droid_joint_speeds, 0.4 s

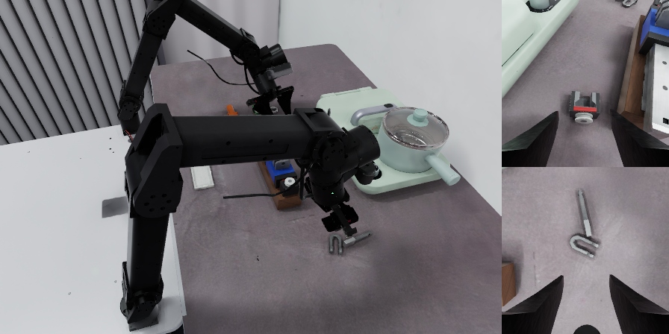R joints 6 105 90 -60 2 6, 402 -266 120, 26 -1 -97, -1 -100 1, 45. L joints -5 119 80 -26 48 52, 441 140 65, 22 -77 -60, -94 -33 8, 52. Camera 136 -619 687, 19 68 -71, 96 -27 -1

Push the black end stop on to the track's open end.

[0.00, 0.00, 0.00, 0.00, 0.00, 0.00, 0.49, 0.07, 0.34, 0.24, -0.22, 0.21, 0.53, 0.41]
